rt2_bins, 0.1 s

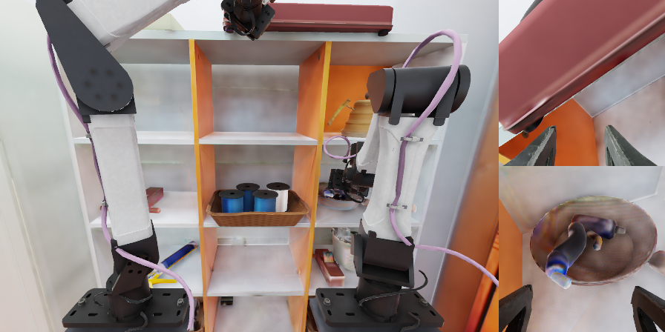R 394 -332 437, 90 -19 -40, -27 -95 -15, 70. L 290 15 890, 100 1 -6, -3 -80 -61, 33. Camera -299 13 676, 97 -1 -24, -1 -100 1

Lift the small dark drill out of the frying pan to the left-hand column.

0 130 128 126 127 129 127 55 128 128 128 128 128 128 160
